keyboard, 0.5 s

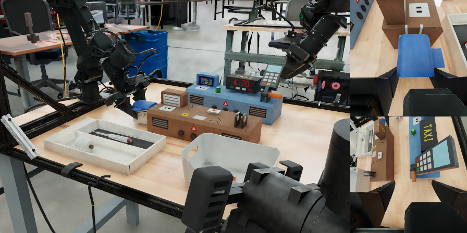R 340 265 963, -54 84 7, 52 27 81, 79. L -118 394 994, 53 79 -30, -50 1 -86, 54. Camera 426, 0 38 92, 100 1 0

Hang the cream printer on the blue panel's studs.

L> a2 r13 w1 x41
